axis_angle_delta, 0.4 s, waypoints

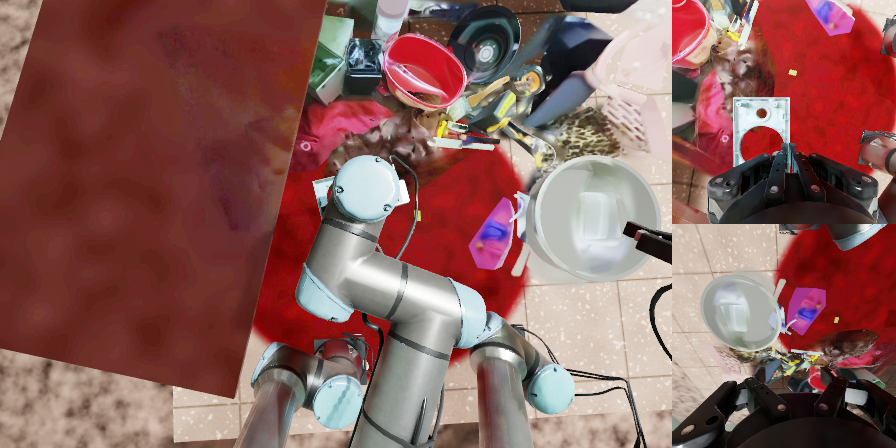R 372 -310 412, 47 0 -88, 0 100 0, 87. L 433 205 273, 0 1 -100, -98 -19 0, 8. Camera 373 246 896, 6 -2 -100, -5 -100 1

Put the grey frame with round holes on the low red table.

left position: 1.3 11.0 8.2; rotation: 0.00 -0.01 1.00 25.3; gripper: 0.0
